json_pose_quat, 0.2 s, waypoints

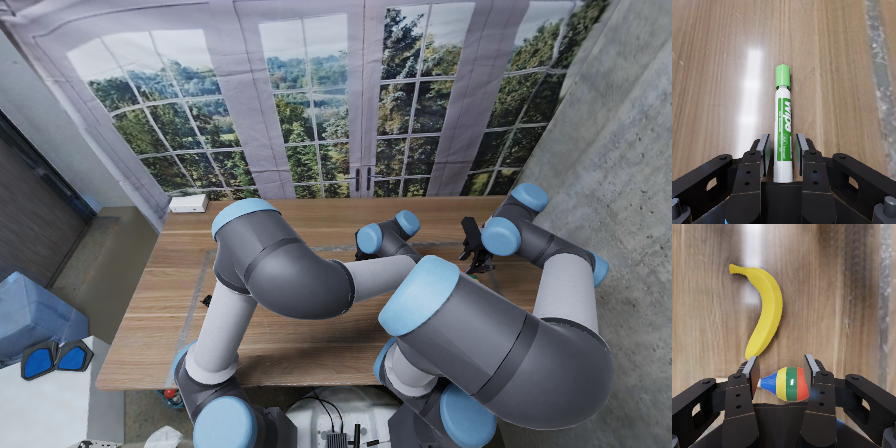R 384 -393 168, 0 19 -98, 100 0 0, 40. L 461 -68 32, 0 50 -87, 100 1 0, 24. Camera -79 24 956, 63 -3 -78, -6 -100 -1
{"right": {"position": [0.384, -0.393, 0.168], "rotation": [0.069, -0.703, -0.704, -0.069], "gripper": 0.040}, "left": {"position": [0.461, -0.068, 0.032], "rotation": [0.182, -0.681, -0.686, -0.181], "gripper": 0.024}}

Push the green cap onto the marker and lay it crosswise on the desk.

{"left": {"position": [0.460, -0.067, 0.031], "rotation": [0.183, -0.681, -0.686, -0.181], "gripper": 0.040}}
